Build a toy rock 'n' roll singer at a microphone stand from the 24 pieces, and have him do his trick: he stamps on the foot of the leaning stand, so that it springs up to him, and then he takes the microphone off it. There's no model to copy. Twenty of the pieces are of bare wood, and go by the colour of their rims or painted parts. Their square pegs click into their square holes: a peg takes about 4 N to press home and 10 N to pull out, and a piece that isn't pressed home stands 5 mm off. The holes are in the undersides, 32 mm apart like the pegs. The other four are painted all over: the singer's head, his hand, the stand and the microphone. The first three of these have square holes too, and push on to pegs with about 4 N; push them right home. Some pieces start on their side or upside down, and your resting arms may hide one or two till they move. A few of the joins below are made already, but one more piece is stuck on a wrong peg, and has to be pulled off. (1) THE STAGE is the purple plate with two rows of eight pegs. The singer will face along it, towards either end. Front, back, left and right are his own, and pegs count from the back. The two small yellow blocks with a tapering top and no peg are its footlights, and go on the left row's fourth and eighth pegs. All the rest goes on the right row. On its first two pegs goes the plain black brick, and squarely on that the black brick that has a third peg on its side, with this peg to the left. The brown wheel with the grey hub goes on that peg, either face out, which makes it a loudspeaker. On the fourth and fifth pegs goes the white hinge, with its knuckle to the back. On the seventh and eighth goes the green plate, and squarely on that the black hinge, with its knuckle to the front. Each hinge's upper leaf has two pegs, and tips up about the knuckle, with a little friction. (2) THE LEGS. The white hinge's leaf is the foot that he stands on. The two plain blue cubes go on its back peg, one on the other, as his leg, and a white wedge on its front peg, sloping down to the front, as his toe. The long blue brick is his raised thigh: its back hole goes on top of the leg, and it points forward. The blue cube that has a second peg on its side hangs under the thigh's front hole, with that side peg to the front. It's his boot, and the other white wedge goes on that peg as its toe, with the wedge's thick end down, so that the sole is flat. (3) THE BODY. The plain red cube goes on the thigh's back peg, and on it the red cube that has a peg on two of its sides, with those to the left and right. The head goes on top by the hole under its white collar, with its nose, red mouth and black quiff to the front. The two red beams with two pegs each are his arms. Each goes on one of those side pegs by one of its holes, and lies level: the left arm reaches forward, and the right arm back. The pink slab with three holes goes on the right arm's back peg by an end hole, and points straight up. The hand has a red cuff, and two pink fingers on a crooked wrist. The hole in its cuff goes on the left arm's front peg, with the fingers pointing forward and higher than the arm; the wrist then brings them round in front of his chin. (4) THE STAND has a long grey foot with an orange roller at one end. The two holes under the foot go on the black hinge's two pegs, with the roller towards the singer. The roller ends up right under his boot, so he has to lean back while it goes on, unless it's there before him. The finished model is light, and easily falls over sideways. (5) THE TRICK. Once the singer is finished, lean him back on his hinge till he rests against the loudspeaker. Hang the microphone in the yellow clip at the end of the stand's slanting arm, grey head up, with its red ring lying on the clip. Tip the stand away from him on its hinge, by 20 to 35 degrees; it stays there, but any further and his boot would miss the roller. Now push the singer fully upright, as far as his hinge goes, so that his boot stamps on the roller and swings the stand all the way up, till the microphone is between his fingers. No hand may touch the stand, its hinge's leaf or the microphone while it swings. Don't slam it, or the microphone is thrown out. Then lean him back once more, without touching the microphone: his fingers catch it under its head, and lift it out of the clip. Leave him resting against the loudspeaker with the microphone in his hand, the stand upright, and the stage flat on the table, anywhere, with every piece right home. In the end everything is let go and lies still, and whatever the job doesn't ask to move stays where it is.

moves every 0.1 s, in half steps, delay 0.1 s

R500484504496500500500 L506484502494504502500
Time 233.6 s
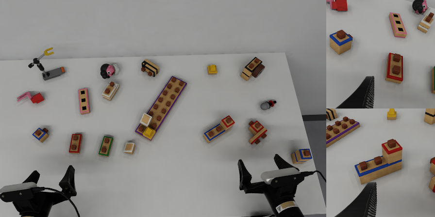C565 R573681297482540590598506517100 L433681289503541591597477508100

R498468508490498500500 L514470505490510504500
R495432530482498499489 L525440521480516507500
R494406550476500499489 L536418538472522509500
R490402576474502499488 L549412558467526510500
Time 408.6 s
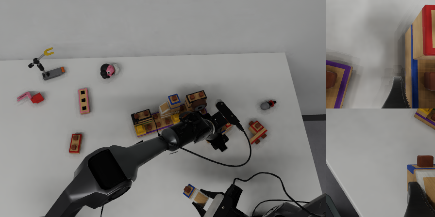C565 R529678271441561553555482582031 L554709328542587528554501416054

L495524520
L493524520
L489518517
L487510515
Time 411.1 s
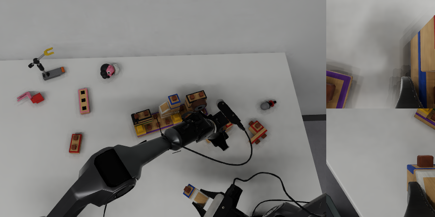C565 R529678271441561553555482582031 L555711329542586528554501416031

L492504502500500502489
L494504502500500502489
L494504502500500504489
L492504502
L492504502
L494504502
L494504502
L492504502
L494504502
L494504502
L494504502
L492504502
L494504502
L494504502
L494504500
L494504500
R508516500498498502490 L496480500500500500490
R516532499494496504490 L496458498
R532554504490498508490 L494436498500498500490
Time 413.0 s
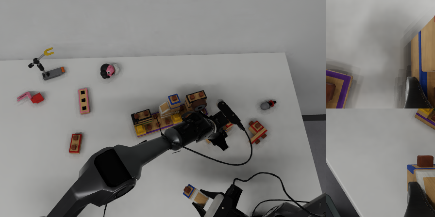C565 R530680271440561552554482582031 L555711329541587528554501416031

R544570508485502513490 L494418500500496498490
R538558508487504511490 L496430500
R526544507496502504490 L478432491494488494490
R516534505504498496490 L461434480488480491490
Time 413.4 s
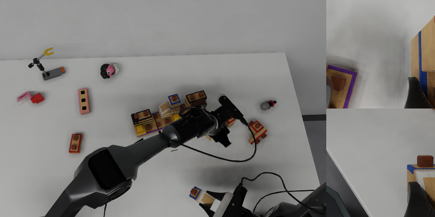C565 R535688271436560548555492583031 L554700329542587528556500417031

R514534505510494492490 L451436478484478491490
R502526506510500490490 L447436471481472489490
R490516508511506488490 L446438465479468487490
R486510505506506490490 L455452472480472491490
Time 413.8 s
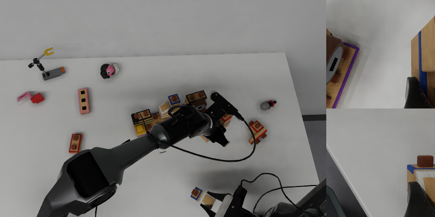C565 R536692272438560551553484583030 L547690323543587526566490426031

R474494507500506498490 L455458470479472489490
R463480514496506502490 L452462466477468489490
R471484513 L446468459473462487490
R484494505 L448470459471460487490
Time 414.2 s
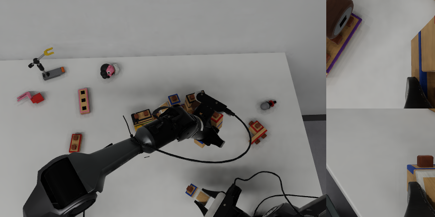C565 R531689273440560553556485581030 L540683317544587523576478439031

R496502502 L454478462471460487490
R500504500 L458482464471460487490
R500504500 L462490466471462489490
R500504500 L465492470471460489490
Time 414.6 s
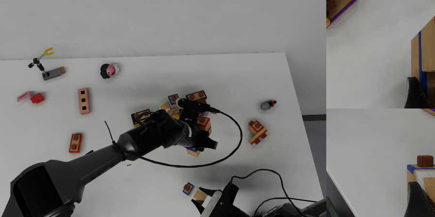C565 R530689273440560553556485582031 L533681310544588518585465461031

R500504500 L467498472471460489490
R500504498 L467502472470460491490
R500504498 L469508472470460491490
R502504500 L473508475470460493490
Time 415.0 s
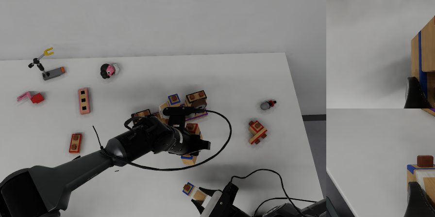C565 R530688273440560553556485582031 L527682304544589513589457486031

R502506500 L475512477470460493490
R502506500 L477512479470460493490
R502506500 L477516479470460495490
R502506500 L479516479470460497490
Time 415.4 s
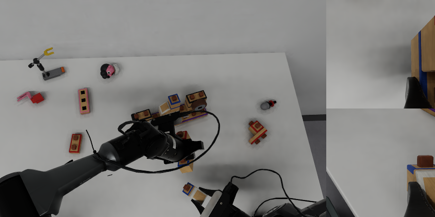C565 R530688273440560553556485582031 L523685299544589507589455513031

R502506500 L479518481470460497490
R502504500 L479518481470458497490
R502504500 L479518481470458499490
L481518481470458499490
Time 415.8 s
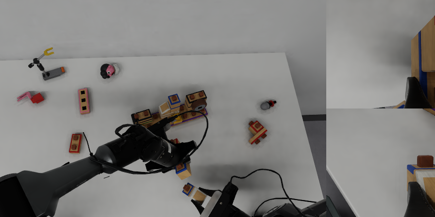C565 R530689273440560552556485582031 L520688295543590502583460538031

L479518481470458501490
L477518479470458501490
L477516479472460501490
L479514481476464501490
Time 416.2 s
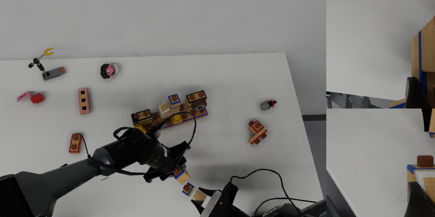C565 R530689273440560552556485582031 L517692290542591496573469561031

L483510485480470501490
L485506489484474499490
L485504489488478499490
L483502489488480499490
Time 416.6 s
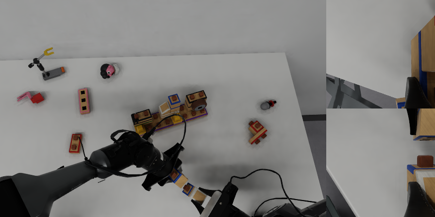C565 R530689273440560552556485582031 L515693288542591494563476573031

L483502489488480499490
L485502489488480499490
L488502493492486500490
L492500498496490500490
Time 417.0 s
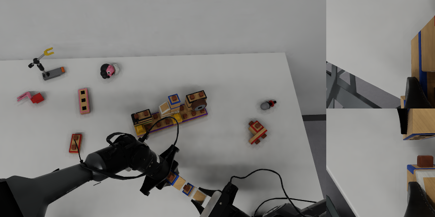C565 R530689273440560552556485582031 L513693285542590492557480580031

L494500502498494500490
L494500502
L494500502
L494500502
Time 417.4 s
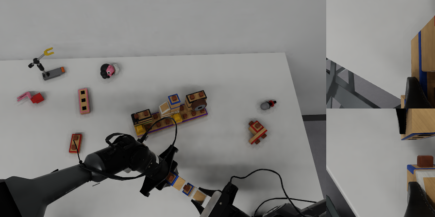C565 R530689273440560552556485582031 L513693285542590492556481581031

L494500502
L494500502
L496500502
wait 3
R496496504500502496490
R494490508500502492490
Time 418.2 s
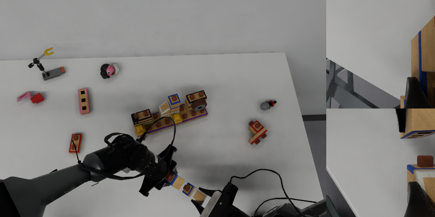C565 R530689274441561553556484581030 L512693285542590492555481581031

R484484505502500494490
R476478503504496498490
R480482499
R484486499
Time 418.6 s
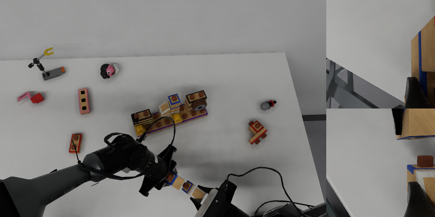C565 R529688275443563553556481581031 L512693285542590492555481581031

R488488497
R488488497
R488488497
R488488497
R488488497
R488488497
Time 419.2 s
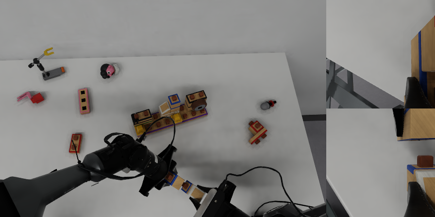C565 R528688275443562553555481581031 L512693286542590492555481581031

R492492498
R496496500
hold
hold
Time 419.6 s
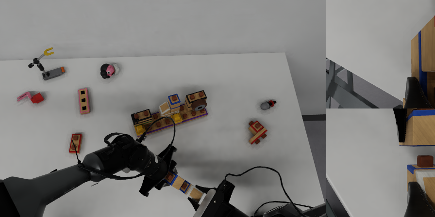C565 R527687275442562553555481582031 L512693286542590492555481581031

hold
R496496502
R492494502
R490492504
R490492504
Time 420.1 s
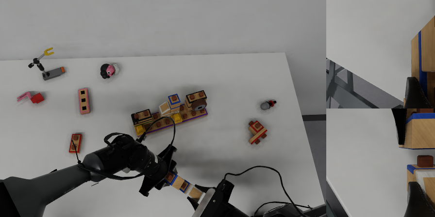C565 R527686275442562553555481581031 L512693286542590492555481581031

R490492504
R492494502
R492494502
R492494502
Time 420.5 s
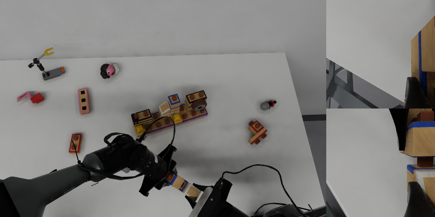C565 R525685276442562553555481581031 L512693286543590493555481581031

R494494502
R496496500
R502502498
R504504496500498498490
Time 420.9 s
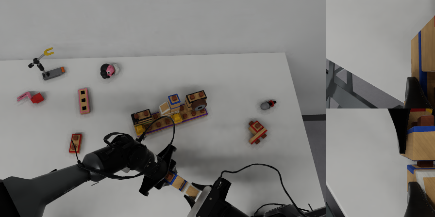C565 R525685276442562553555481581031 L512693286543590493555481582031

R504504496
R504504498
R504504498
R506504498
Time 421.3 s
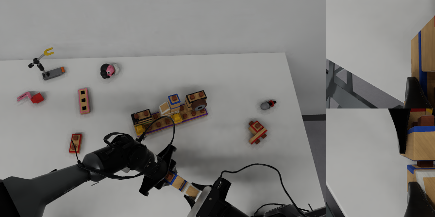C565 R525685276442562553555481582031 L512693286543590493555481582031

R506504500
R506504500
R504504498
R504504498
R504504498
R506504498
R506504498
R504504500
R504504500
R496488506502500504490 L500510492498502502490
R486472509504500508490 L503518482494504504490
R480466509504500510490 L503520480494504504490
R476462509504498510490 L503522476494504506490
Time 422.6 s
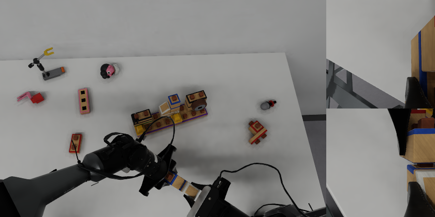C565 R524684276442562553554481582031 L512693286543590493554481582031

R476458509505498512490 L503524474492504506490
R478458507505498512490 L503526472492506506490
R478456505505500512490 L503524472492506506490
R480456505507500512490 L503522472492506506490
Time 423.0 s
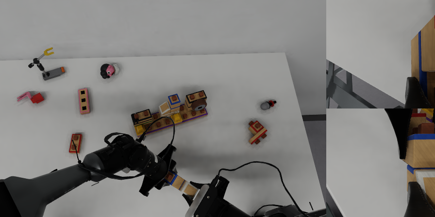C565 R524684276442562553554481582031 L512694286543590493554481582031

R484466505506500510490 L503518478494504506490
R490474506504500508490 L503516482494504504490
R492480506504502506490 L501514484496504504490
R492480506504502506490 L501512486496504504490
R494484504504500504490 L501508488
R496490502502500502490 L500504492498502502490
R496496500 L500500496
R498500498502498500490 L500496500500502500490
R500502498 L498496500
L500496500
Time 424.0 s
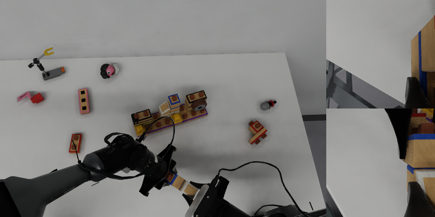C565 R524684277442562553554481582031 L512693286543590493554481582031

hold
hold
hold
hold
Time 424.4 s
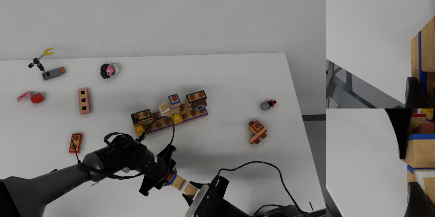C565 R524684277441562553554481582031 L512693286543590493554481582031

hold
L502496502
hold
hold
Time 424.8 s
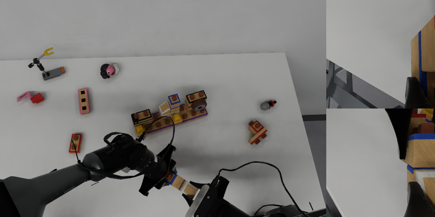C565 R524684277441561553554481582031 L512693286542590493554481582031

hold
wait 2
R500500498
R500500498500500500520
R500500498500500500520
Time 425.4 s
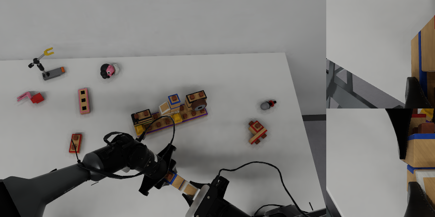C565 R523683276441561553553480582037 L512693286542590493555481582031

R502502500498500500512
L496504496
L496506496
L496504496
R508494496498502500500 L496506496
R516488491498504500500 L496506496
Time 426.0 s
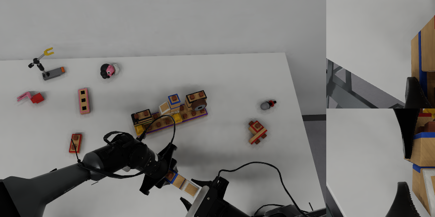C565 R523684276441561552552480583049 L513692286543590493554480582031

R529474481 L496506502502508502490
R539464474498506500500 L496508506504516504490
R537458484486512505500 L499502520512528503490
R534458498473520511500 L502496532518538501490
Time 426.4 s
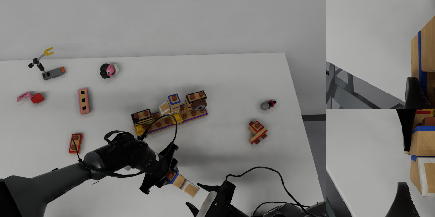C565 R528679272441561552553481583049 L514692287543590492560478577031

R524462501463520514500 L504490540524542499490
R516466499459516516500 L504490544526544499490
R512468501457516516500 L502490544526544499490
R510470498457516514500 L502490546528544499490
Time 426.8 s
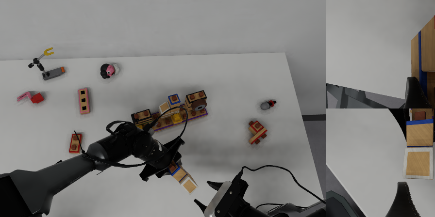C565 R533674274441567546563502577049 L516689295544590494575467558031

R502474500459516514500 L500488546528544499490
R498478504459518514500 L500488546528544499490
R489488514461522514500 L498486546528544499490
R481494521463524514500 L498488544528542501490
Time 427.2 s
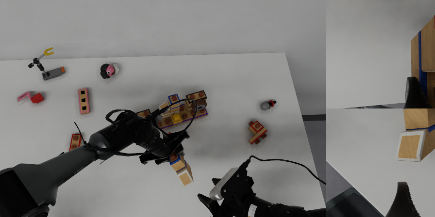C565 R534673276444573539572521566049 L517686302545589498585458532031

R474498535467526516500 L498486544528542501490
R470500547471530517500 L496486546528542501490
R471484561479532525500 L494486546530542501490
R475468571486532531500 L494486546530542501490
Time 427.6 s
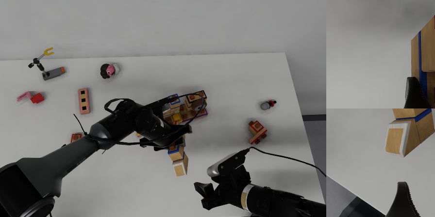C565 R533675283446576536581535547049 L518683310546589500589454505031

R480466549495520526500 L494488546530542503490
R483472525499510516500 L492486546530542503490
R486480509500504510500 L490486546530542505490
R488484505500502508500 L488486545530542505490
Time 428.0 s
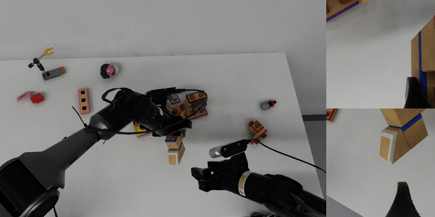C565 R531673289444573539582543538049 L518679317547588504586455477031

R488484505502500506500 L488488545530540505490
R488484505502500506500 L488488545530540505490
R490484506502500506500 L486486545532540506490
R488482505502502508500 L484486543532540506490
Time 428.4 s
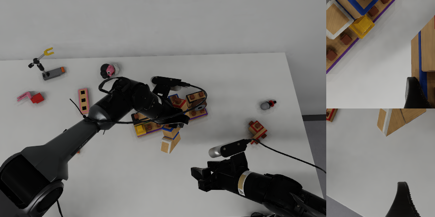C565 R531673289444573539582543539049 L518676324548588508579462452031

R488482505502502508500 L484486543532540508490
R488482503500502508500 L484488543532540508490
R490484506502500506500 L482490543530540509490
R490484506502500506500 L480490545530540509490
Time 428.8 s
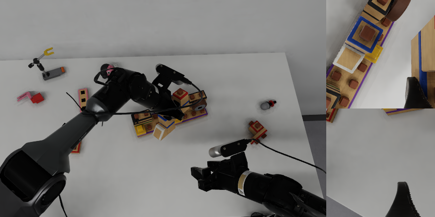C565 R531673289444573539582543538049 L516673331548587512566473429031

R490484504502500506500 L478490545530540509490
R490484504500502508500 L478492543532540510490
R490484504500502508500 L478494541531540512490
R490484504500502508500 L476494541531540512490
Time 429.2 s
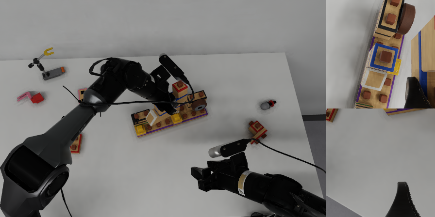C565 R531673289444573539582543539049 L514670338548586516548489413031

R490484504500502506500 L480510535524532509490
R490484506502502506500 L485524527518522507490
R492486504502502506500 L489532519512512507490
R492488504 L493530516510508502490
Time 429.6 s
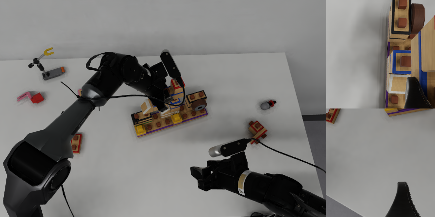C565 R531672289443572539582544538049 L512672342547586517534500406031

R492490504 L495522514506504502490
R492490504 L495520512
R492490502 L496520510
R494490502 L496522510502496498490
